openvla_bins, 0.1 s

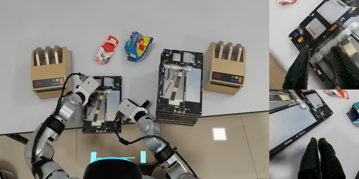R -25 48 955, -44 -48 76, 62 -77 -13, 0. L -175 6 978, 22 -27 94, 73 68 3, 28. Camera 944, 1 -40 -92

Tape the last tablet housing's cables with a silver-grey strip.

128 128 128 128 128 128 0 128 129 130 128 128 128 100
